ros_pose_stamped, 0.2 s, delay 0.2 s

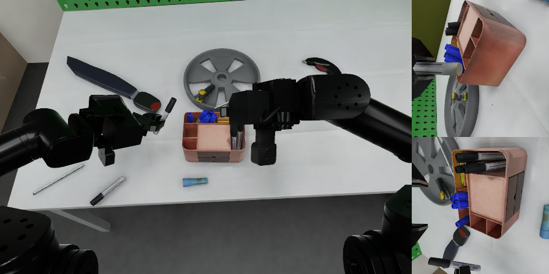R 385 -53 242, 46 43 -78, -20 91 37, 44. L 408 153 175, 42 -72 -54, 81 57 -13, 14. Camera -1 -1 857, 46 2 -89, -3 -100 -4
right_pose: {position: {x: 0.3847, y: -0.0526, z: 0.2424}, orientation: {x: -0.051, y: 0.941, z: 0.212, w: 0.257}}
right_gripper: {position: 0.0445}
left_pose: {position: {x: 0.4082, y: 0.1530, z: 0.1749}, orientation: {x: 0.376, y: 0.794, z: -0.268, w: 0.394}}
left_gripper: {position: 0.0141}

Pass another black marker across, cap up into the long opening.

right_pose: {position: {x: 0.3963, y: -0.0123, z: 0.2738}, orientation: {x: 0.007, y: 0.924, z: 0.304, w: 0.230}}
right_gripper: {position: 0.0455}
left_pose: {position: {x: 0.3906, y: 0.0770, z: 0.1952}, orientation: {x: 0.426, y: 0.727, z: -0.321, w: 0.432}}
left_gripper: {position: 0.0000}
